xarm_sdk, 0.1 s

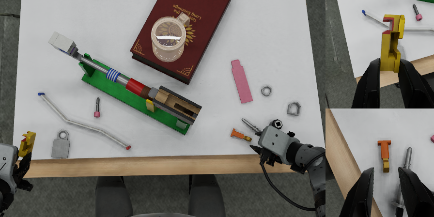R 202 -244 49, 34 57 -75, 88 -48 4, 28. L 185 289 146, 63 -17 -76, -28 -96 -2, 18. Camera 125 -11 952, 18 -1 -98, -4 -100 0
right.set_servo_cartesian([201.6, -244.2, 49.4, 177.3, -41.5, 63.3])
right.set_gripper_position(296)
left.set_servo_cartesian([184.7, 289.1, 146.3, -178.7, -40.8, -17.2])
left.set_gripper_position(192)

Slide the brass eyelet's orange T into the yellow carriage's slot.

right.set_servo_cartesian([205.2, -244.9, 44.6, 177.9, -40.2, 64.8])
right.set_gripper_position(293)
left.set_servo_cartesian([182.2, 293.1, 145.5, -178.5, -40.2, -16.7])
left.set_gripper_position(0)
